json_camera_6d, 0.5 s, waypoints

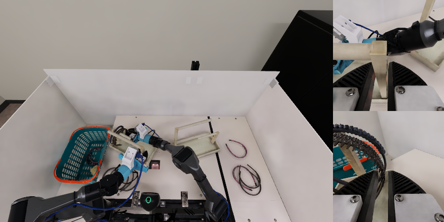R -267 147 965, -88 -21 42, 47 -54 70, 14. L -130 226 752, 39 -27 88, 89 35 -29, 18. Camera 923, 1 -64 -77
{"right": {"position": [-0.267, 0.147, 0.965], "rotation": [-0.081, -0.819, -0.568, 0.466, -0.535, 0.705], "gripper": 0.014}, "left": {"position": [-0.130, 0.226, 0.752], "rotation": [0.227, -0.898, -0.378, 0.893, 0.347, -0.287], "gripper": 0.018}}

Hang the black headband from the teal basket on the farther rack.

{"right": {"position": [-0.213, 0.155, 0.944], "rotation": [-0.089, -0.819, -0.566, 0.503, -0.528, 0.685], "gripper": 0.020}, "left": {"position": [-0.139, 0.231, 0.734], "rotation": [0.232, -0.894, -0.382, 0.892, 0.352, -0.283], "gripper": 0.034}}
